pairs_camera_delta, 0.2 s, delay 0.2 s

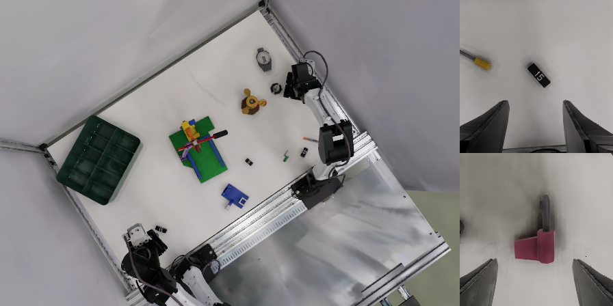R 278 -245 1413, 8 -25 97, 98 18 -3, 63. L -282 301 1186, -32 -51 79, 87 -49 4, 42. Camera 1425, 0 -8 -100

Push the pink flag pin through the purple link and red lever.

R: position x=-1 y=-3 z=+14 rotation rx=+0.4 ry=-0.7 rz=-0.4 grip=+1 | L: rotation rx=+0.1 ry=+0.1 rz=+0.1 grip=+1
